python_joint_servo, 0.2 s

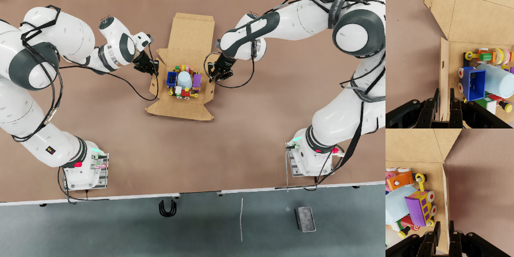R joints 8 22 35 -133 39 151 15, 328 -102 73, -27 42 -86, -18 -90 -39, 20. L joints -43 13 3 -139 -49 153 15, 382 184 81, -8 -35 -93, -18 -91 36, 20. Camera -255 16 1139, 31 0 -95, -6 -100 -1
right.servo_j([0.138, 0.384, 0.617, -2.328, 0.679, 2.628, 0.255])
right.gripper.move(0.020)
left.servo_j([-0.749, 0.228, 0.060, -2.432, -0.854, 2.675, 0.269])
left.gripper.move(0.020)

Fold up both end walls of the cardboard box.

right.servo_j([0.319, 0.392, 0.468, -2.190, 0.380, 2.460, 0.634])
left.servo_j([-0.915, 0.235, 0.157, -2.395, -0.432, 2.675, -0.197])
left.gripper.move(0.005)
